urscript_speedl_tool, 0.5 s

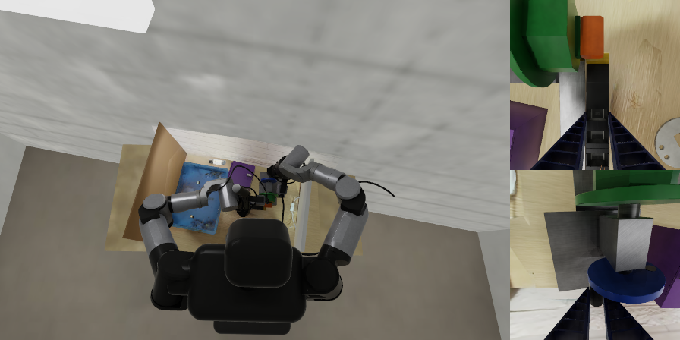R 108 1273 364, -16 99 0, -99 -16 4, 17. L -13 1296 221, 35 94 -2, -4 0 -100, 28. Camera 1362, 1 95 30, 100 -1 0

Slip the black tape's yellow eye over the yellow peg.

speedl(in_tool([0.000, 0.000, 0.000, 0.00, 0.00, 0.00]), a=5) # right
rq_move(255) # right
speedl(in_tool([0.000, -0.025, 0.001, 0.00, 0.00, 0.00]), a=5) # left
rq_move(254) # left
